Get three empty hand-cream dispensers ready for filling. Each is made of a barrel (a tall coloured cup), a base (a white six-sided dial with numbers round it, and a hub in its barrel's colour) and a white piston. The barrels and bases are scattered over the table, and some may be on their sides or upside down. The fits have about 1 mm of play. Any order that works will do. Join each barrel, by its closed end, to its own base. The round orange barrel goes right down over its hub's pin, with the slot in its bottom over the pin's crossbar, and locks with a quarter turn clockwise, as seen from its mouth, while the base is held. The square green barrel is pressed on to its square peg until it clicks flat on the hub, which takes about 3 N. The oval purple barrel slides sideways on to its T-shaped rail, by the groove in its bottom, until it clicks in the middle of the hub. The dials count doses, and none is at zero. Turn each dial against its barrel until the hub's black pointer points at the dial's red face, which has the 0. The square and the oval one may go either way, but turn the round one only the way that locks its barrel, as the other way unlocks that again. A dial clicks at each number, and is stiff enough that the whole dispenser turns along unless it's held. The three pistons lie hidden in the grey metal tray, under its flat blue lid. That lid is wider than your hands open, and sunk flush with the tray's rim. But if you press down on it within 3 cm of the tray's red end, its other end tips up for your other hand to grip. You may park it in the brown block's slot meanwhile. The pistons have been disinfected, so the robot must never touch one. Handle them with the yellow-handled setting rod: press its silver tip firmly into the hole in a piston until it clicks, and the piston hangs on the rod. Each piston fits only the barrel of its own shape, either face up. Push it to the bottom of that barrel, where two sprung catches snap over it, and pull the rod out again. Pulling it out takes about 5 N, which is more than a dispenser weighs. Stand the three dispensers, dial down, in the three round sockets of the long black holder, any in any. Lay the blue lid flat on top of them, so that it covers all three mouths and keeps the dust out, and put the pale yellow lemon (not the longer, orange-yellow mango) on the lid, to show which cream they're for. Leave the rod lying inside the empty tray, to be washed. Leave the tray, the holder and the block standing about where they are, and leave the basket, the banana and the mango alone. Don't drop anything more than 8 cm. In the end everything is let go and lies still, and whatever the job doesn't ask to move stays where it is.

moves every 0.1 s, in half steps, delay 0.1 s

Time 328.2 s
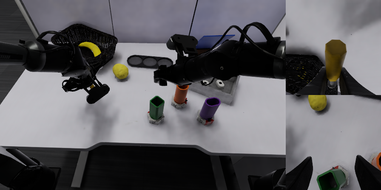C551 R514596345457573553590530531055 L448615363488580559420528447016

R507490509525482492500 L585470507512522481490
R507492509527480492500 L597472508512526479490
R507492509529478491500 L601470509514524475490
R509490507531478491500 L603470511514524471490
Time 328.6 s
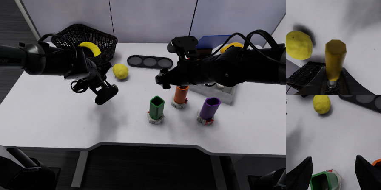C551 R515595345454568557586519547055 L462613363506577564418540459016

R507490507527482492500 L589472512510520473490
R506488505529482491500 L592474514507520467490
R508488505535478489500 L596472518507520463490
R506490503527482492500 L576470520507514469490
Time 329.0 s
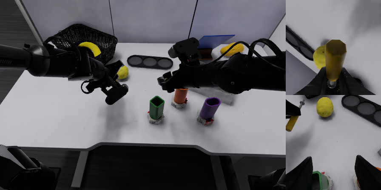C551 R517595345451562561581507558055 L476613363525573563421553469016

R508490501529482489500 L578464517507512463490
R508488501533480489500 L586460517505516459490
R506490503527484492500 L570462516505512467490
R508488501529484489500 L573458510503514466490
